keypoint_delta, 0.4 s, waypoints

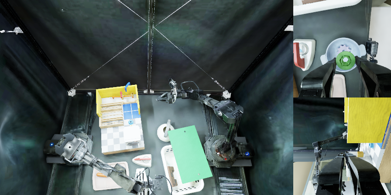R 74 1025 496, -99 -1 -15, -2 100 2, 0. L 5 1063 8, 35 94 0, 5 -2 -100, 32. Camera 1244, 0 90 44, 100 0 0

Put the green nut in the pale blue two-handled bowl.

R500500500500500500500500500 L498588495496502536499500472
